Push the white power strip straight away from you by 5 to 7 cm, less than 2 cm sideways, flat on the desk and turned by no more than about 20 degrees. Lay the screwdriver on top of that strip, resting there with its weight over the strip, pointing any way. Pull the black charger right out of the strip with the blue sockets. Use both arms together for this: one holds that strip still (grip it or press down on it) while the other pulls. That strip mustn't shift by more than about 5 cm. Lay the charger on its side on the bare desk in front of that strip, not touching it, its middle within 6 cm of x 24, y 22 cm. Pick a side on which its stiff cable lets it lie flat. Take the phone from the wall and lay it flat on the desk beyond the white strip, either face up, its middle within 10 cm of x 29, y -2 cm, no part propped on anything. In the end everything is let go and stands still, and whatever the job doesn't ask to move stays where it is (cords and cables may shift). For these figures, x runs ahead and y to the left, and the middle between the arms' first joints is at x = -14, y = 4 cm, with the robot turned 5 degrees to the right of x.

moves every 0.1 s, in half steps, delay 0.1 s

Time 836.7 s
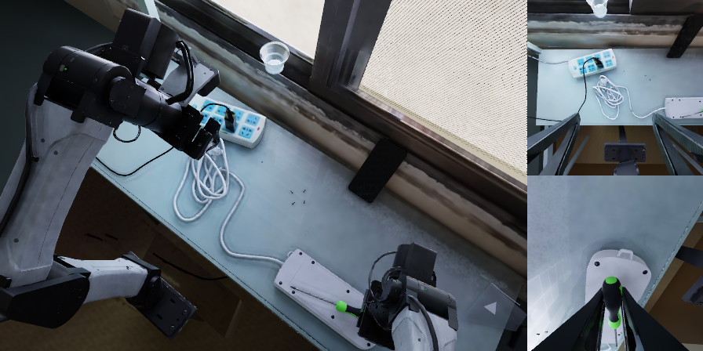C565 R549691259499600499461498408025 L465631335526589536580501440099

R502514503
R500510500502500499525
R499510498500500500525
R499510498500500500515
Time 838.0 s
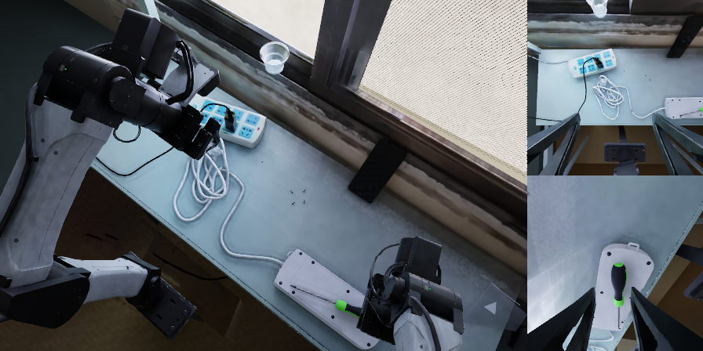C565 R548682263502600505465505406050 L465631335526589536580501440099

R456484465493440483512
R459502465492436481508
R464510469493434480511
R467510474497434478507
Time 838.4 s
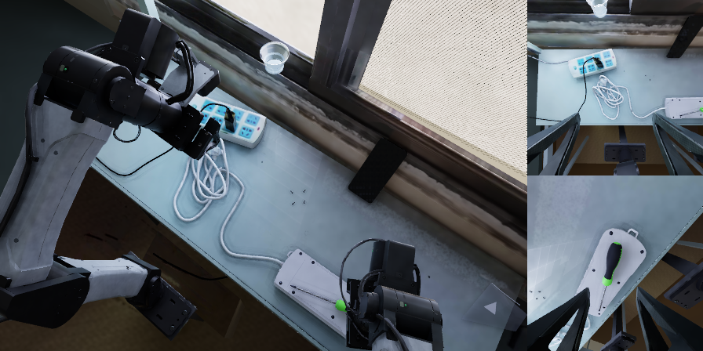C565 R540678260506600507494507400065 L465631335526589536580501440099

R469508480501434477510
R471508486504432478506
R472508491506434477510
R473508492506434477507
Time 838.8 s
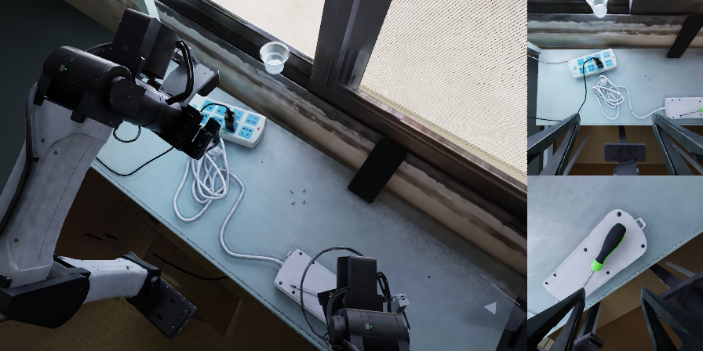C565 R532680256511599510528506404078 L465631335526589536580501440099

R471506493506434477510
R471506493506434477506
R471506493507434475509
R471508493508436477507
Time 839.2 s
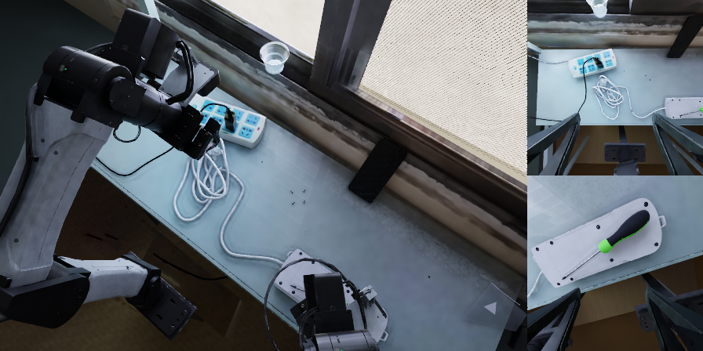C565 R525681254514598517559505420090 L465631335526589536580501440099

R479506498508446480507
R488504501507458483500
R499500506505474487500
R505500507505486489500
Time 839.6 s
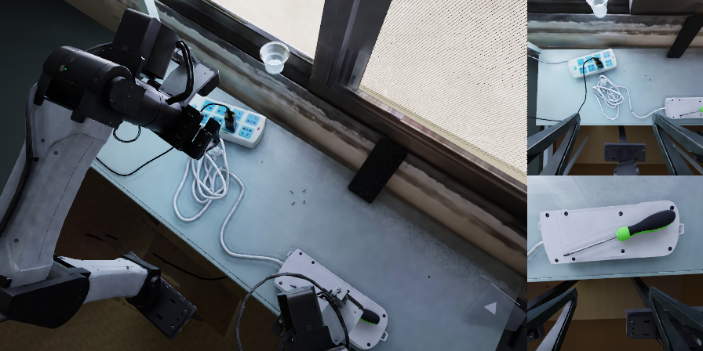C565 R520682252515596523579502438097 L465631335526589536580501440099

R507500507504492492500
R508500504503494493500
R508500504503496493500
R507500503503496493500
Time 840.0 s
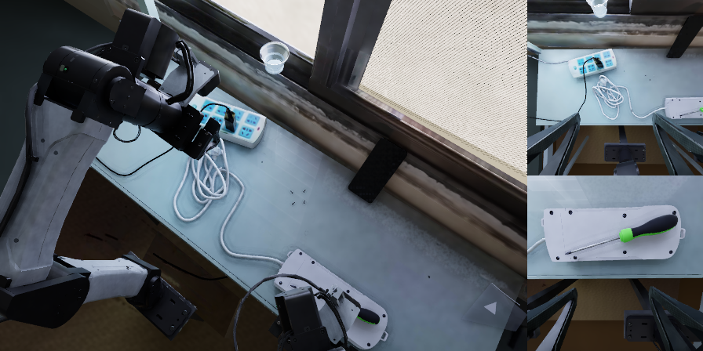C565 R520682253516596524581502441097 L465631335526589536580501440099

R507500503503496493500
R507500503503496493500
R507500503504498495500
R507500503504498495500
R507502503504498495500
R507500503504498495500
R507500503504498495500
R507500503504498495500
R507500503504498495500
R507522507504498495500
R507546507
R505568511
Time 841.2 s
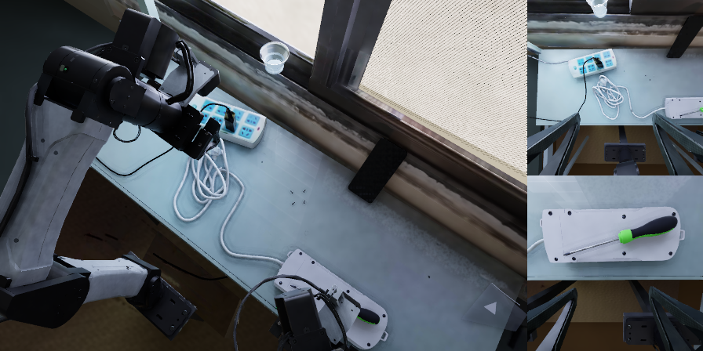C565 R521684253517595525581501441097 L465631335526589536580501440099

R504578517502496499500
R506568525
R506554533507498500500
R509532540508500501500
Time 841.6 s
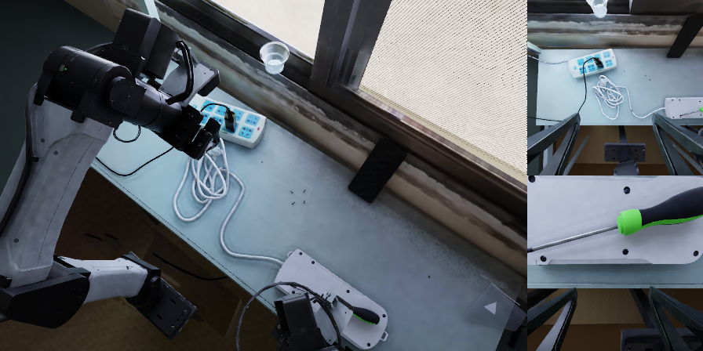C565 R521696252518596522582498443097 L465631335526589536580501440099

R511518544508500501500
R516508545
R517504542
R519500545
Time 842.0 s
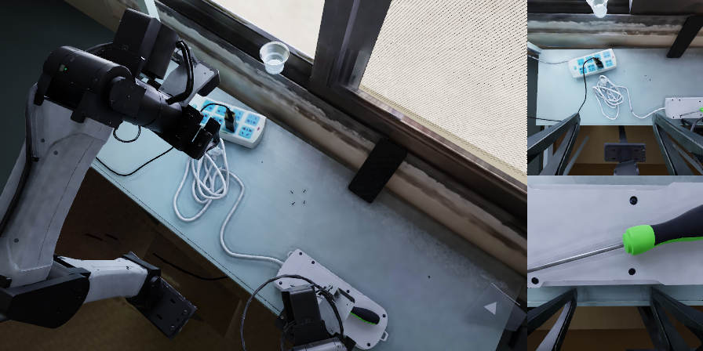C565 R524700256519595524581499442097 L465631335526589536580501440099

R518494551
R518490558507496503500
R521488566508496501500
R524488569508496501500
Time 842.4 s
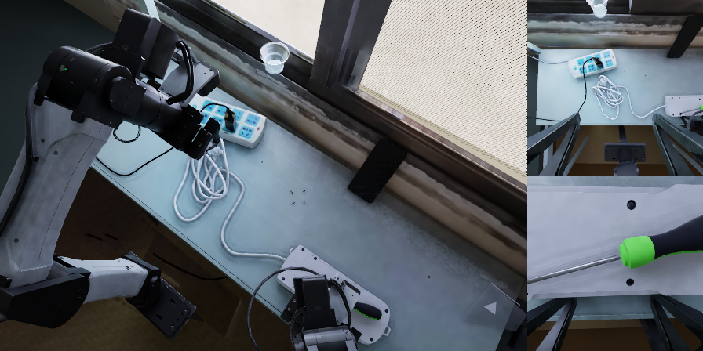C565 R527701260519596522582497442097 L465631335526589536580501440099

R525488571508498501500
R524488569511498502500
R524488566511498502500
R515478553511498502500 L503510515496486498500
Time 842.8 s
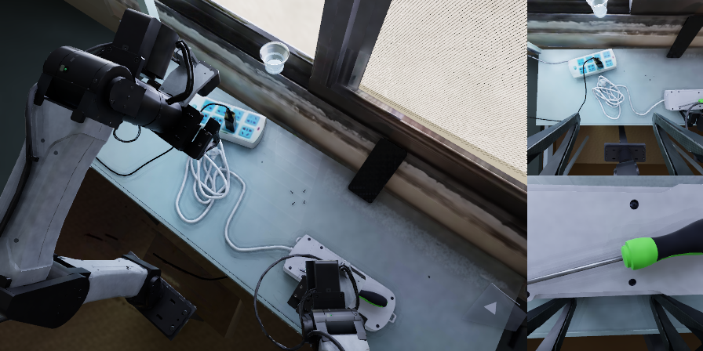C565 R531701266518596521582497443097 L465631335526589536580501440099

R510468542510498500500 L503520529494472495500
R505432531510498500500 L505532550490454492500
R502402520508500501500 L509542565487442492500
R500360517508500501500 L509544572486432490500
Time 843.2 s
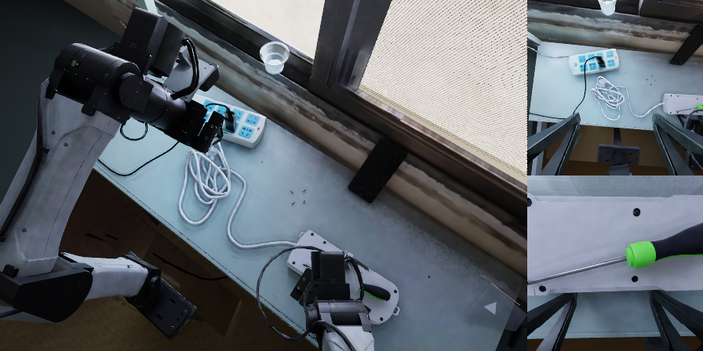C565 R532697270518596523583498444097 L466634339524590536587497451099

R497338509507500503500 L508546575488428489500
R478366535509490503495 L507542573488426489500
R460406557511480505495 L507538573489426488500
R440466593516470506490 L507534573489426488500
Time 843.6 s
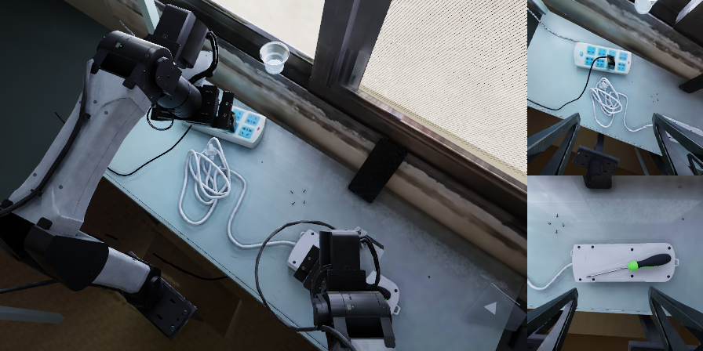C565 R531672278517592535583505445094 L467643349514593533598491483099

R429502622523464506490 L508530575492424489500
R425518647532460507490 L507528573492424489500
R422508669543458509490 L504530573492424489500
R420494682551456511490 L502534569490424490500
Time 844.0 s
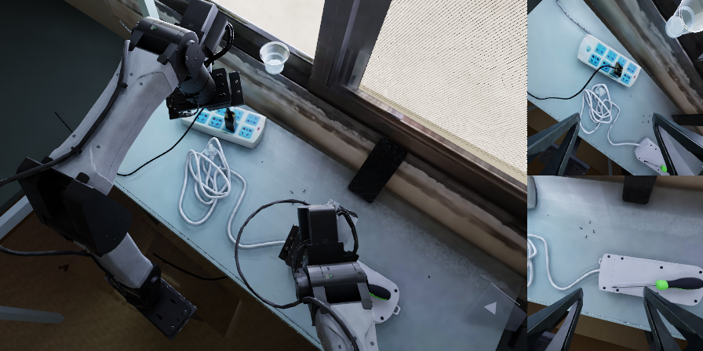C565 R521674293509590542591509460080 L470649361508595531597486519099

R417484692557456512490 L502538567489424491500
R415478693560454512490 L499542562486422490493
R411478691560454512490 L494546555484422491493
R412476688560452512490 L494554543483422493480
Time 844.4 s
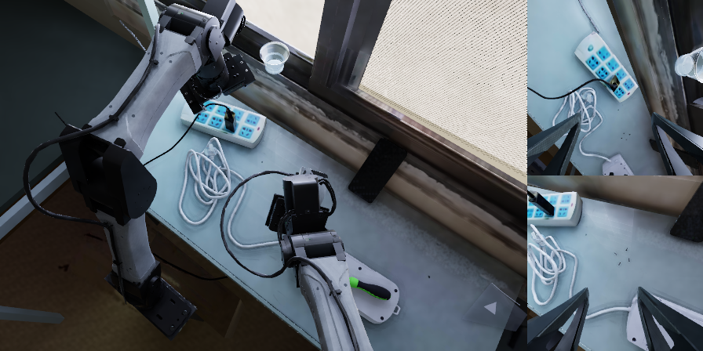C565 R511679317496581559596519481064 L473656372504596528584482551094

R409474685561452511490 L495558535481424494484
R408474683561452511490 L496554522482432495480
R408474679560450509490 L494548516483442497487
R413474663556452510490 L490530502487460499493
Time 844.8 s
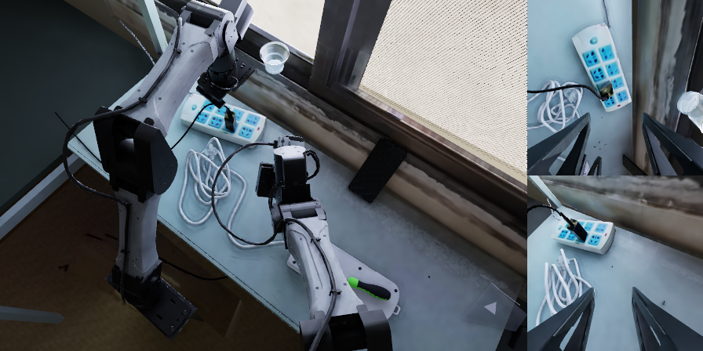C565 R500682343480565573597524505049 L476664380501597522562482577067

R418472645553456509490 L485514496491474501500
R435472606542464507490 L484506491492484503500
R449472577533472506490 L484504491493490505500
R464476542525480504490 L484504491493494505500
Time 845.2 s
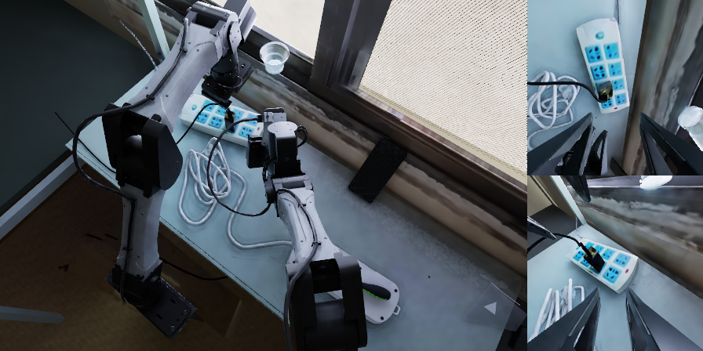C565 R490683364465550579593525526034 L476667381500598520551483584064

R474478525518484505490 L484506491493496505500
R480486514514488502490 L485506493493496505500
R485490513511490502490 L485506493493496505500
R486492512511492502490 L485506493493496505500
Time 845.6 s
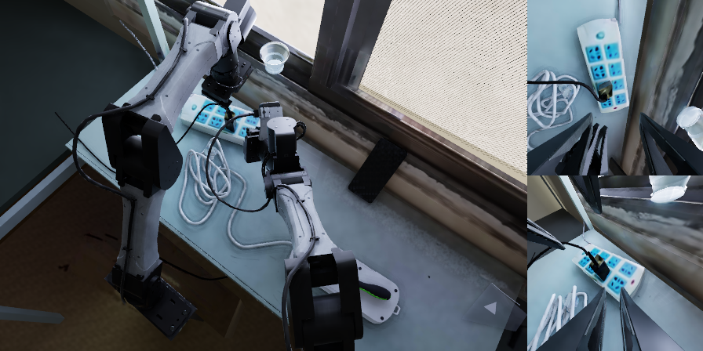C565 R488681366461546580592524532019 L476666381500598520551483584064

R486494512509492503491 L484506491493496505500
R486494512509494503493 L485506493493496505500
R486494512508494501495 L487506495493498505500
R488496511508494501495 L489506495496498505500
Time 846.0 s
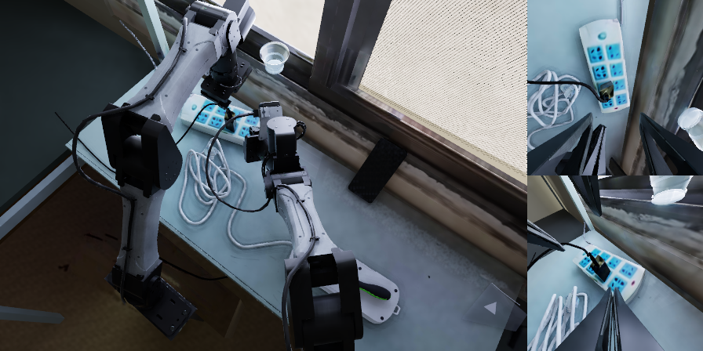C565 R488680367460545580592524532003 L475666380500598519550483585064

R488496511508494501500 L489508495496498505500
R489496512508494501500 L489510495496498505500
R489496512508494501500 L489510495493498505500
R489496512507494503500 L489510495495498503500
R489496512507494503505 L489508495496498505500
R489496512507494503500 L489508495496498505500
R489496512507494503500 L489508495496498505500
R489496512507494503500 L489508495496498505500
